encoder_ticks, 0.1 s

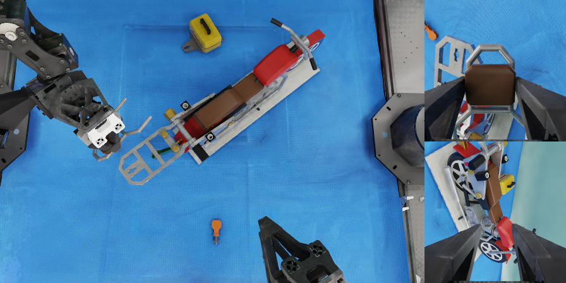R joints 48 18 -10 -55 98 23, -180 -75 277, 71 45 -53, 52 17 84, 26. L joints 9 -16 34 -30 65 152, -43 160 184, -42 -23 -88, 56 70 -45, 41. Camera -141 5 675, 19 -3 -98, 1 -100 4
2589,2250,1933,1418,3167,2307,26,2154,1871,2439,1705,2783,3783,41

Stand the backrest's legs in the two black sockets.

2534,2232,1851,1602,3148,2196,28,2168,1920,2350,1547,2777,3674,0
